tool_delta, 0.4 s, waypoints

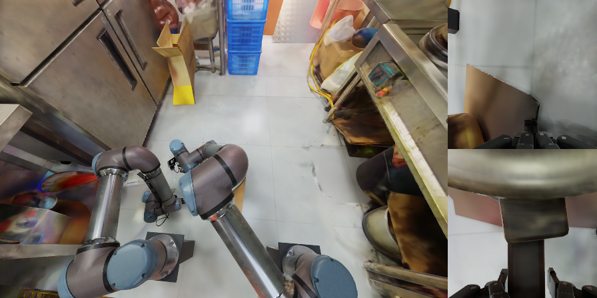R -291 1022 418, -6 100 1, -15 0 -99, 50. L -288 1201 214, 79 61 -1, -61 79 0, 1. Camera 1217, -3 88 48, 100 3 0

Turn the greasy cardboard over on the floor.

R486501501500500500462 L500500500500500500499
